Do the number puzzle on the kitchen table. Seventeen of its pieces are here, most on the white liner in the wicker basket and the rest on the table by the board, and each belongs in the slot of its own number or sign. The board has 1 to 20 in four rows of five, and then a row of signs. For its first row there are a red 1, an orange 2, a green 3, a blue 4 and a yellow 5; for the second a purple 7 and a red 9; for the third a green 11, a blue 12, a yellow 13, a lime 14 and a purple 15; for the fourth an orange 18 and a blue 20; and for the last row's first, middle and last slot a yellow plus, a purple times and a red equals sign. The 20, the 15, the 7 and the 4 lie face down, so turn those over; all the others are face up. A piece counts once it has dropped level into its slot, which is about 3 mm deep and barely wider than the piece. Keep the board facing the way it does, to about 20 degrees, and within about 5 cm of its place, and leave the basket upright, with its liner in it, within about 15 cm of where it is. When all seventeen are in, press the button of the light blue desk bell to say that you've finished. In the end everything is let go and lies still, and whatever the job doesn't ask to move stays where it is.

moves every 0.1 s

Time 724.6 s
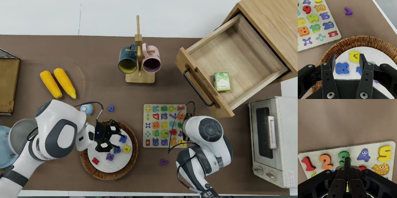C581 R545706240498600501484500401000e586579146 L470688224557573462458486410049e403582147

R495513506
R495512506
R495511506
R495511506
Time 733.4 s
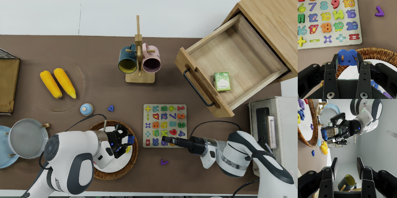C581 R516673228404480522520402499041e593582155 L482688227556583498491503400038e403579132

L531477502498489460490
L525480503500492467490
L528478504500494463490
L533476505501496462490
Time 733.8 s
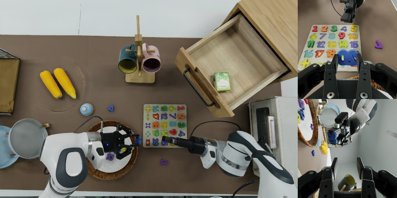C581 R516673228404480522520402499041e593582155 L490681227580560500500501400038e402579133

L539474507502497460490
L536480508503497468490
L534485510503497475490
L530492510502497485490
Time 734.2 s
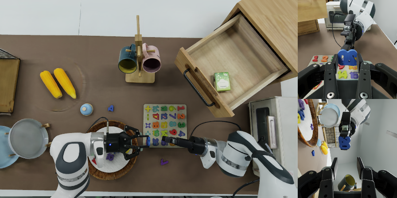C581 R516673228404480522520402499041e593582155 L502672226597525501501500400038e404580140

L526497510502497492490
L520501509501497497490
L515503508501498498490
L510505507
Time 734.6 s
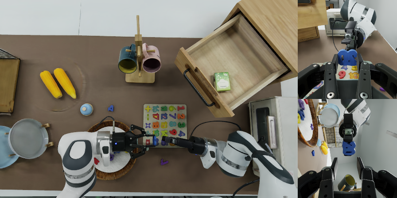C581 R516673228404480522520402499041e593582155 L508671227598520501501501400038e406581143

L508505507501497500490
L506505506501497500490
L504505505501497500490
L503505505501497500490
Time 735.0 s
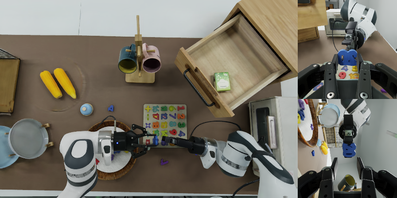C581 R516673228404480522520402499041e593582155 L509671227598520501500501400038e407581144

L502505505501497500490
L502505505501497500490
L502505504
L502504503
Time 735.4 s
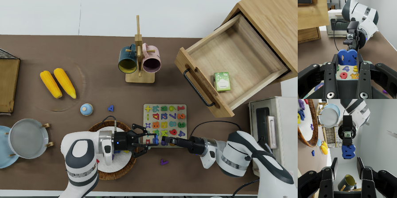C581 R516673228404481522520402499041e593582155 L509672228598519502502501400038e407582145

L501503502
hold
hold
hold
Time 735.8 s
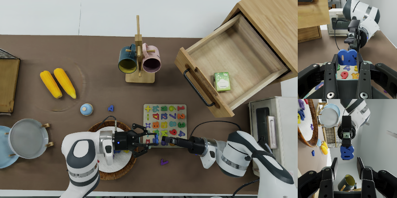C581 R516673228404481522520402499041e593582155 L510673229598520503503502400038e408582145

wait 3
R494499500
R488499500
R486498500
R485498500
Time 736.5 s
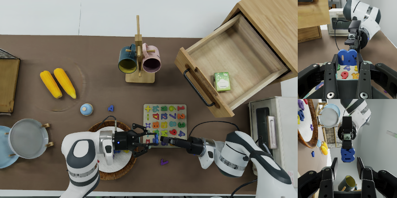C581 R514673228404481522520402499041e592582155 L510673229598520503503502400038e408582145

R486497501
R488496502
R489496502
R490496502
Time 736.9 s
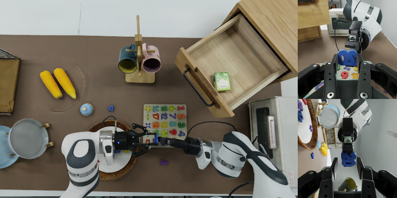C581 R511673227404480522520402499041e591582154 L510673229598520503503502400038e408582145

R491496502
R492497503
R493497503
R495497503
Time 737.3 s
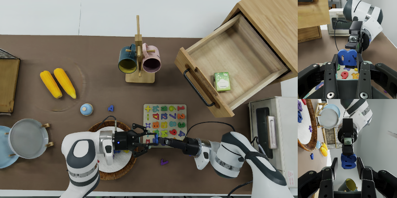C581 R510672227404481522520402499041e590582154 L510673229598520503503502400038e408582145

R496497503
R496497503
R496498503
R497498503
R499499502
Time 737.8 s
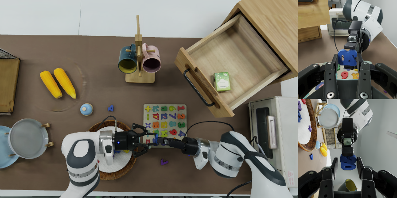C581 R508672228404481522520402499041e590582154 L510673229598520503503502400038e408582145

hold
hold
hold
hold
R501500501500500500460
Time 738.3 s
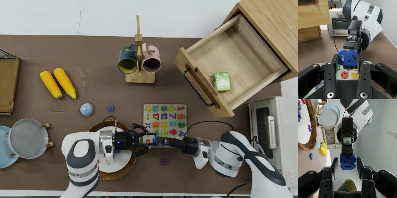C581 R509672228404481522520402499040e590582154 L510673229598520503503502400038e408582145

R501500500500500500460
R500500500500500500461
R500500499500500500470
R500501499500500500470
R500501499500500500470
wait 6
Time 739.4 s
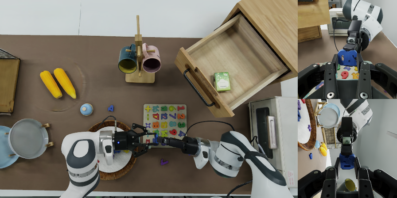C581 R509671228404481522520402499030e590582154 L509673229598520503503502400038e408582145

L500499500500500500514
L500499500500500500509
L500499500500500500509
hold
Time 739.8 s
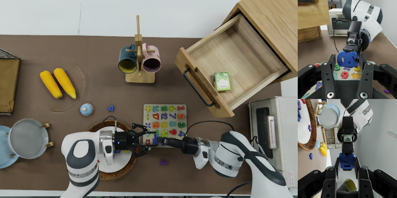C581 R508672228404481522520402499030e590582154 L510672229598520503503502400047e408582145

hold
L499502500
L499502500
L499502500
L499502500
L499502500
L499502500
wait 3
R507502500501500499490 L492497501
R514505500502500498490 L485493500
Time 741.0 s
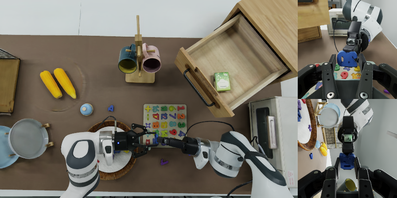C581 R509672228405481523519402498030e590582153 L509672229598520504503502400047e407581144

R515513498516501486490 L467484501494499504500
R512520494529501475490 L452476501488498507500
R507520491539498467490 L434467504479495513500
R502514489543495463490 L422462506473492518500
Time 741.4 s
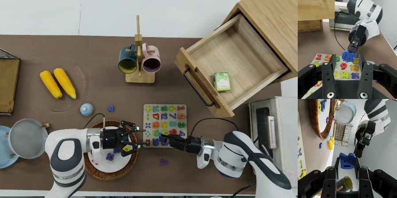C581 R513680229403498523496404473030e591581150 L496668231595530502506487401047e402580138

R499510488546491461490 L420462507468488522493
R497502488533491472490 L440471504475489517493
R496501488533489472490 L445473506473487519493
R498501491522491481490 L463484504479490515500
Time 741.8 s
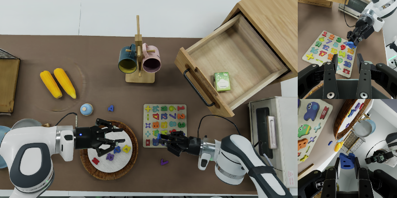C581 R513683227404521519471425440030e589578139 L475658234587549502523463410039e396579125

R498505491527487477490 L457483508475486519500
R498504493520489483490 L465486507480488515500
R497505494526486478490 L454480508474484519500
R496502496519489484490 L464483506479488515500
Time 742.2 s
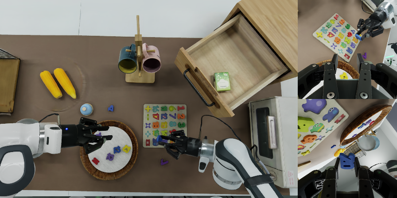C581 R513686225408536517465448422030e588577133 L463654237576565502544450425039e395579121

R495503496524483479490 L453479508475481520500
R496500496518486484490 L466485506481485516500
R496502497523481479490 L454480508476479522500
R495505497528474475490 L443476510473472527500
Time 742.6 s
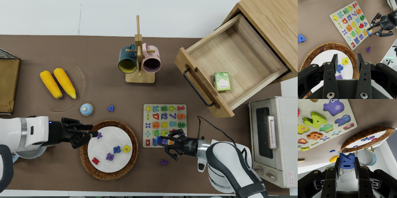C581 R513688224415552512471472408030e587576130 L449649239561579500568447448039e395579121

R495507496533467471490 L429470514470465533500
R493506497533462471490 L424468518473462534500
R493506497532459472490 L425469520477462534500
R493507498529455473490 L431474521481465530500
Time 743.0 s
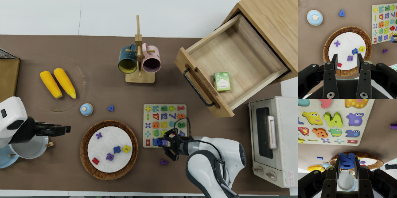C581 R513692222433574502505508400030e585576129 L426640242531595497595469492039e397579124

R493509498526453474490 L437476521485469527500
R493511499522450476490 L444479520488474522500
R492513500518448478490 L448481518491478518500
R492515501513446480490 L455483516493483514500
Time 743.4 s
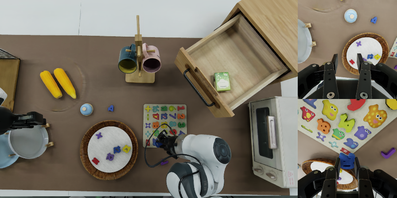C581 R513694221454589495550522416030e584577130 L410634246511599494597490520039e398579131

R491516500508444480490 L460484514494487512500
R492518499503443482490 L468487512495491509500
R491519499500442483490 L473489510496494507500
R491522499496447485490 L480492509497496505500
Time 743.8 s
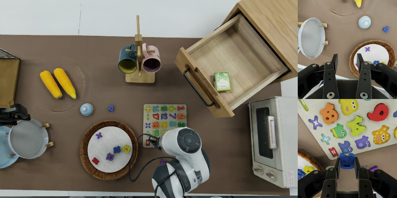C581 R512700218483597483593510466030e581579141 L399629249502600493594501533039e397580136

R491524500494452487490 L485494507497498504500
R492523501494468491490 L491496505497499502500
R494521503495481495490 L494498504497500501500
R497515503496490497490 L496500503497501501500
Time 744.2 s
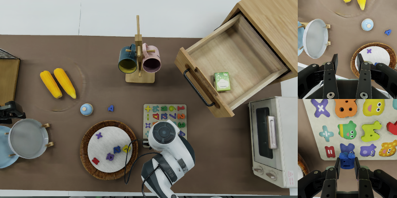C581 R510707218497597477600502496030e578583152 L397628250500600493594502535039e397580138

R500510503497494497490 L496500502497501501500
R500505503498496498490 L497500502497501501500
R500503503499496498490 L497500502497502501500
R501501503499497498490 L497500503
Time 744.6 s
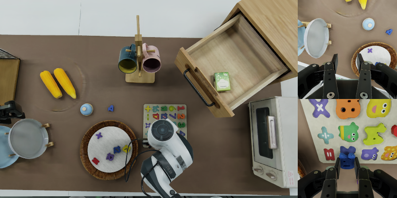C581 R510709218497597475600502497030e578584154 L396628250500600491593503535039e397580139

R501501503499497498490 L498501503
R501501503499497498490 L499500502
R501501503499497498490
R501501502499498498490
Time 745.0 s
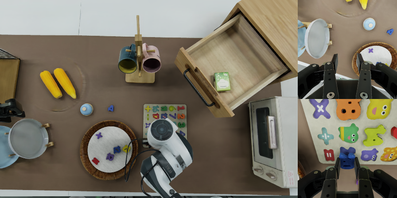C581 R510709218498597475600502499030e578584155 L396628251499599490594504534039e397580141

hold
hold
hold
hold
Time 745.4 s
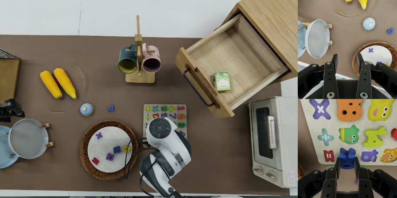C581 R510709219499597475600501500030e577585156 L396628251499599490594504534039e397580141

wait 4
R501500502
R501502504
R501502504
R500503503
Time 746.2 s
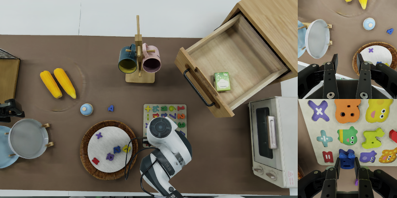C581 R510709219500597475600500500030e577585156 L396628251499599490594504534039e397580141

R499503502
R498504502 L500501498
R498503502 L500502498
R498503502 L500502499
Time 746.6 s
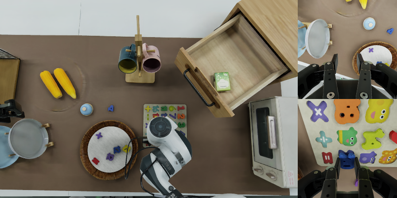C581 R510710219500597474600500500030e577585157 L396628251499599490594504534039e397580141

R498502502
R498502502
R498502502
R498502502
R499502502
R499502502
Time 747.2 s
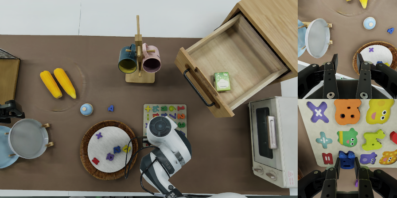C581 R510710220500597474600500500030e577585157 L396628250499599489594504534039e397580140

R499502502
R499501502
R499501502
hold
hold
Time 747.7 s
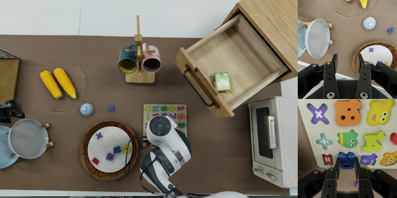C581 R510710220500597474600500500030e577586158 L396628250499599490594504534039e397580140

hold
R500501500500501500514
R500500500500501500509
R500500500500501500509
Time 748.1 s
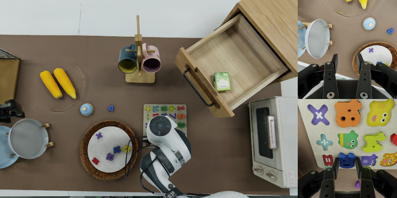C581 R510710220499597475600501500039e577586158 L396628251499599490594504534039e397580140

hold
hold
hold
hold
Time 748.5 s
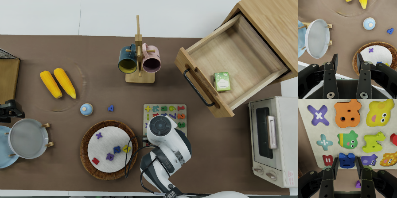C581 R510710220499597475600500499039e577585158 L396628251499599490594504534039e397580140

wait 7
R500497499
R500493499
R500490499501500500500
R500488499502500500500
R501487498505500500500
R501487497508500500500
R503490496512500499500
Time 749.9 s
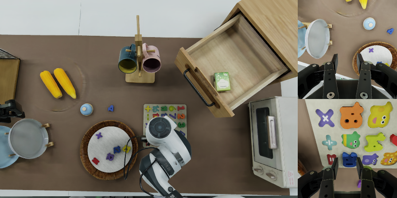C581 R508708222498598479600502499039e577585156 L396628251499599490594504534039e397580140

R506494494514500499500
R508497492514500498461
R510498492514499498461
R510499493512499499463
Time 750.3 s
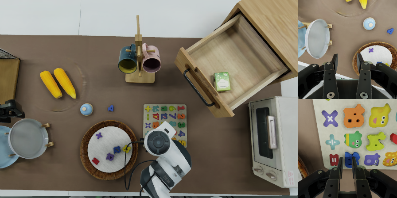C581 R507708221499599490600501499021e577583151 L396628251499599490594504534039e397580140

R510500494511500499480
R510501494508500499500
R510502495506500498500
R509501495504499498500
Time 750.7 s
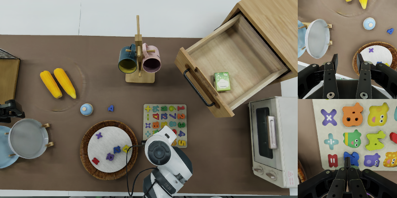C581 R508709221499600498600501499000e577581148 L396628251499599490594504534039e397580140

R508501496503499499500
R507501497
R507501497
R508501497
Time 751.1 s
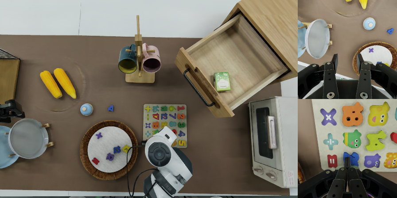C581 R508710221498600499600502499000e577581147 L396628251499599490594504534039e397580140

R508502497
R508502497
R508502497
R508502497
R508502497
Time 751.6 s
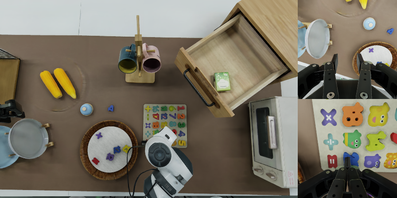C581 R508710221498600499600502499000e577581147 L396628251499599490594504534039e397580140

R508502496
R507501496
R506502497
R504502498
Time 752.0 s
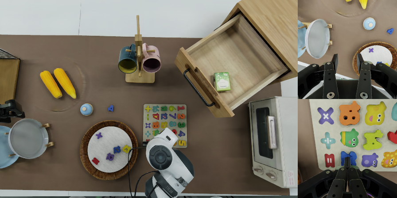C581 R510710220499600501600501500000e578581146 L396628251499599490594504534039e397580140

R502502499
hold
hold
hold
R500493499499500500540
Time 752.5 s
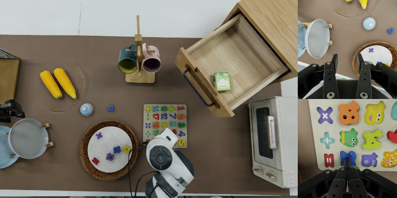C581 R510710220499600501600501500001e578581146 L396628251499599490594504534039e397580140

R499485499499500500540
R482475495497500502540
R463466492494500504527
R443462488491509507514
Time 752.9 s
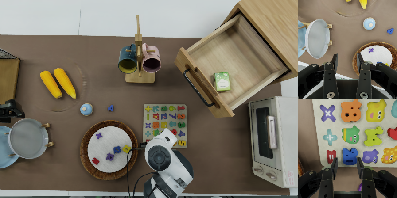C581 R507707218499600498600501498042e578581145 L396628251499599490594504534039e397580140

R431461487488517509500
R428466488486530508500
R429473489483539507500
R435479491483540505500
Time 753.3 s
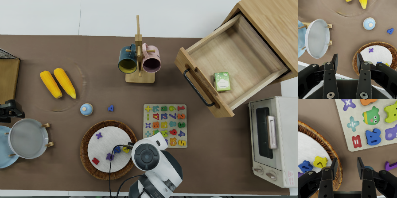C581 R491699214491599491595505468042e576582147 L396628251499599490594504534039e397580140

R440483493484538503500
R447484495487529502500
R453485496489522502500
R461486497491515503500
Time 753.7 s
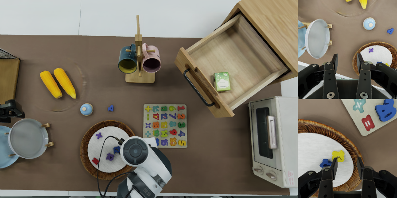C581 R481697213487598485582502443042e573584151 L396628251499599490594504534039e397580140

R468487498493510503500
R476488499494506503500
R481489499495503502500
R483489499496501502500
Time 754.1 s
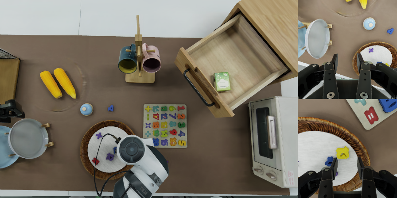C581 R477696213486598484577501437042e572585153 L396628251499599490594504534039e397580140

R484489499496501502500
R484489499496501503500
R484490499496501503500
R486491500497500502500
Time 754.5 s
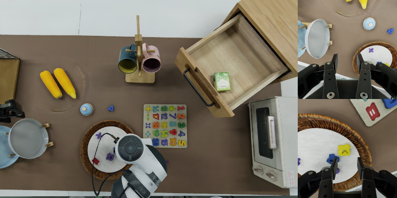C581 R475695212484597482577500436042e571585153 L396628251499599490594504534039e397580140

R490494500
R494497501
R498500501
hold
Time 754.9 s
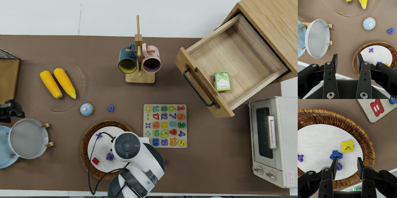C581 R473694213484597480577500436042e570586154 L396628251499599490594504534039e397580140

hold
hold
hold
hold
hold
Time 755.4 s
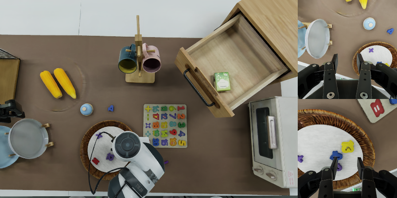C581 R473694213484597480577500436042e570586155 L396628251499599490594504534039e397580140

hold
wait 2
R501506499
R501513499
R501522499
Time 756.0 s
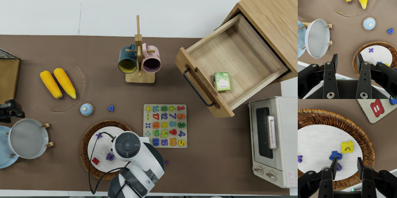C581 R473695212484597480577499436042e570586155 L396628251499599490594504534039e397580140

R501529500
R499529502
R498527503
R498521503
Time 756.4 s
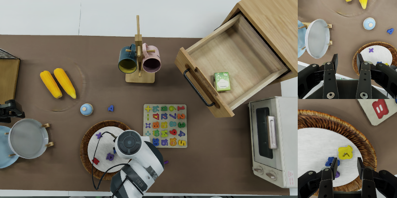C581 R474702212484596478577498436042e569588157 L396628251499599490594504534039e397580140

R498517503
R498514503
R499513503503500501500
R499513503503500501500
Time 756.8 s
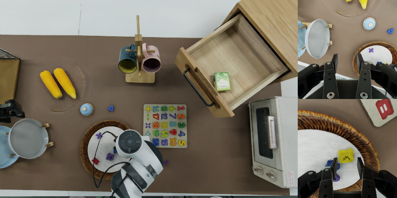C581 R473704212484596478577498436042e568589159 L396628251499599490594504534039e397580140

R499513503
R499512503
R499511503
R499509503
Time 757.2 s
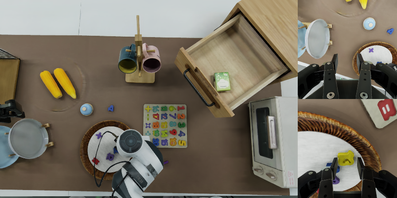C581 R473706212483596478577499436042e568589159 L396628251499599490594504534039e397580140

R499507503
R499506503
R499506503
R500505502
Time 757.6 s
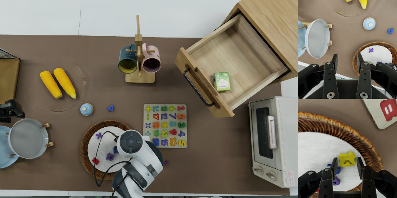C581 R473707212483596479577500436042e568589159 L396628251499599490594504534039e397580140

R501504502
R501502502
R501501502
hold
